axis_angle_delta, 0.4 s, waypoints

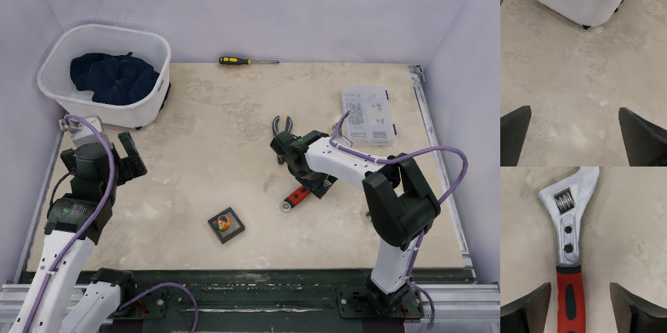R 307 -173 43, 35 -46 -81, -75 -66 5, 60. L 270 312 217, 86 21 -47, 29 -95 10, 88. Camera -162 15 962, 49 -1 -87, -1 -100 1

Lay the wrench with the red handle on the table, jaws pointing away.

right position: 0.6 0.6 -2.0; rotation: 0.55 -0.83 -0.03 1.9; gripper: 5.9
left position: 0.0 0.0 0.0
